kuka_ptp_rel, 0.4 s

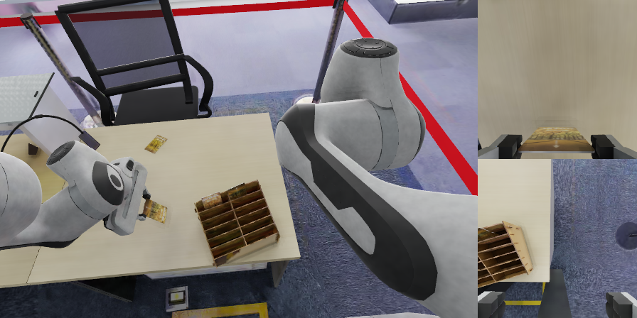R joints -1 -40 1 -153 -1 114 45, 336 -253 309, 1 -2 -100, 0 -100 2, 78. L joints 9 -4 -11 -157 -35 148 -12, 387 214 107, 0 -29 -96, 100 -8 2, 53. Camera 34 -61 777, 59 -2 -81, -9 -100 -4

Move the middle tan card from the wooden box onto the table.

L: PTP_REL {A1 -0.15, A2 6.32, A3 2.29, A4 -0.47, A5 10.62, A6 9.45, A7 -7.72}
L: GRIP(50.0)
